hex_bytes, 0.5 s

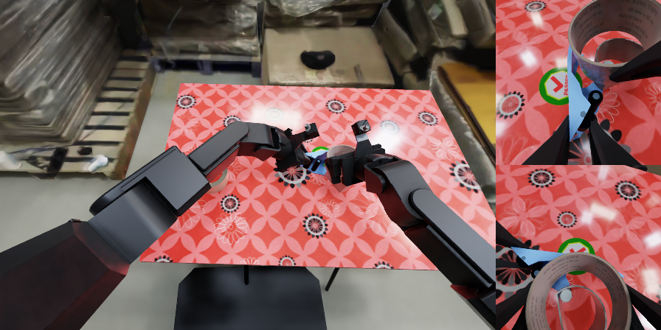R 256 488 297, -13 72 69, 96 -8 27, 82. L 172 525 320, 80 60 8, 9 1 -100, 19. Base. Camera 576, 2 87 49, 100 -2 0

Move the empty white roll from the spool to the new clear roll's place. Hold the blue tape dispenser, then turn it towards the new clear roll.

91081C6B187FB048CF973800800800800800800FFF800800800
